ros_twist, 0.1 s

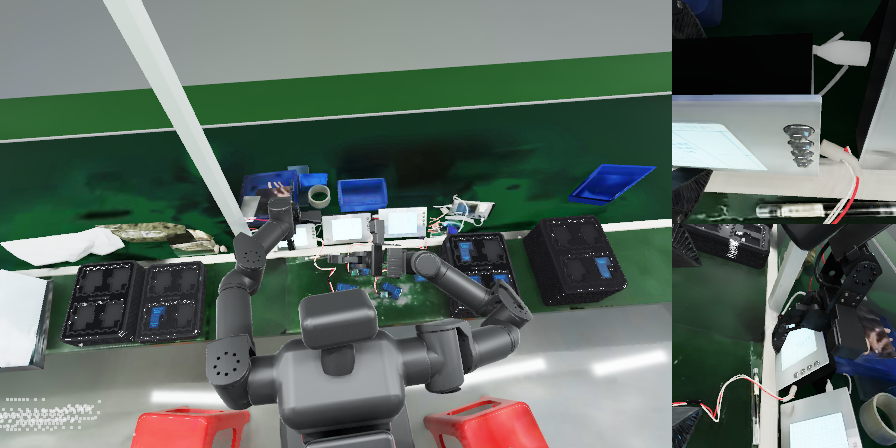R 399 -34 211, 39 66 -64, 21 -74 -64, 108. L 585 135 20, 3 0 -100, -100 3 -3, 92. Camera -118 0 1409, 48 -3 -88, -10 -100 -2

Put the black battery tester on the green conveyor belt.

right_twist: {linear: {x: 0.000, y: 0.000, z: 0.000}, angular: {x: 0.00, y: 0.00, z: 0.00}}
right_gripper: {position: 0.108}
left_twist: {linear: {x: -0.012, y: 0.003, z: -0.020}, angular: {x: 0.05, y: 0.03, z: 0.00}}
left_gripper: {position: 0.051}
